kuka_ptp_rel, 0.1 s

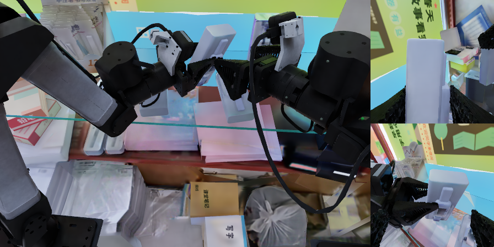R joints 40 71 29 34 -5 13, 296 -47 210, 71 69 -15, 66 -72 -23, 93. L joints -32 107 34 76 21 9, 358 17 164, 61 -79 4, -78 -61 -17, 45. Camera -81 -4 539, 56 10 -82, 10 -99 -5

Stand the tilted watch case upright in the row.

R: PTP_REL {A1 0.08, A2 0.06, A3 0.02, A4 0.07, A5 0.09, A6 0.01}
R: GRIP(93.8)
L: GRIP(25.5)
